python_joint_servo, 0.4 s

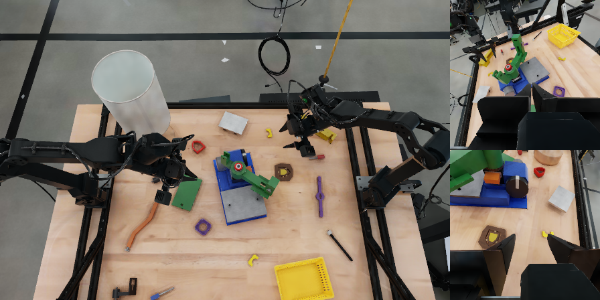R joints -47 89 45 -17 -29 -54, 193 -173 86, -3 63 -78, 97 20 12, 53. L joints 6 67 50 -25 6 23, 9 116 216, -5 -75 -66, -94 25 -21, 0. Camera -271 15 1049, 40 1 -92, 1 -100 -1
right.servo_j([-0.818, 1.561, 0.787, -0.304, -0.509, -0.940])
right.gripper.move(0.053)
left.servo_j([0.105, 1.167, 0.870, -0.436, 0.108, 0.402])
left.gripper.move(0.000)

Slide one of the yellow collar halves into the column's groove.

right.servo_j([-0.930, 1.797, 0.913, -0.269, -0.629, -1.004])
left.servo_j([0.063, 0.935, 0.753, -0.537, 0.054, 0.407])
